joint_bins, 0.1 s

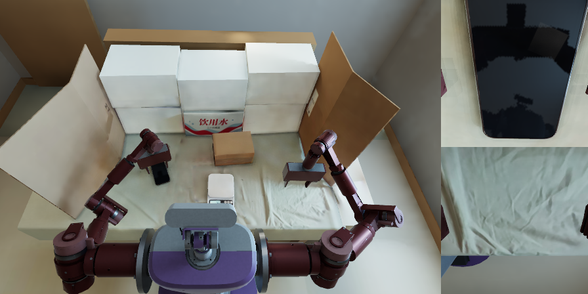R joints 157 -38 -125 -106 85 128 46, 380 -413 146, -2 1 -100, -1 -100 -1, 92. L joints 37 80 -45 -82 -44 114 -68, 522 269 37, -1 0 -100, 37 -93 0, 92. Camera -154 -27 1245, 56 -3 -83, -1 -100 3

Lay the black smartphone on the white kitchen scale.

128 128 128 128 128 128 128 255 129 128 128 128 129 127 128 255
